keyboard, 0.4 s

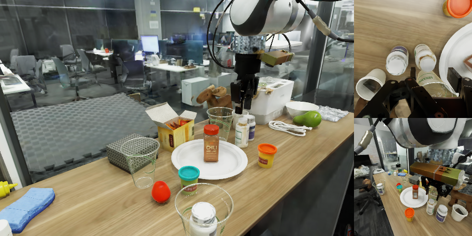R 200 238 664, -1 100 -1, -67 -2 -74, 50. Camera 368, -1 37 93, 100 4 0

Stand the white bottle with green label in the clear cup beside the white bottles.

> f15
